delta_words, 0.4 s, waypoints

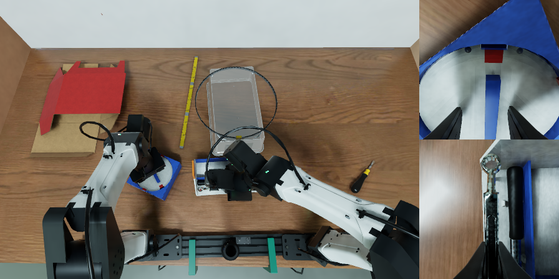R 34 739 138, -46 89 -1, -3 0 100, 10. L -200 761 193, -1 100 -1, 84 1 53, 39. Camera 820, -2 93 37, 100 2 0

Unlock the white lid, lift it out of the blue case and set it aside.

R left 6 down 5 away 4 tipaway 1 ccw 1 tipleft 2 close 10 L left 1 down 1 near 1 tipnear 1 tipleft 1 open 1
